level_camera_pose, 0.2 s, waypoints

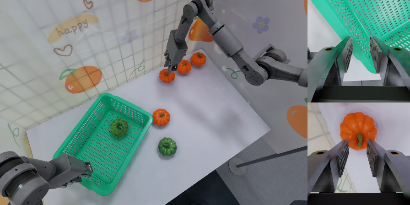R 70 669 528, -13 99 10, 26 13 -96, 27. L -237 629 42, 4 100 2, 87 -5 48, 26. Camera 775, 0 89 45, 100 0 0
R518667382487599510526513404027 L441657261504600502587495548026

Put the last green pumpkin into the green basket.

R518667382487599510526513404029 L464654276507600501589494546029
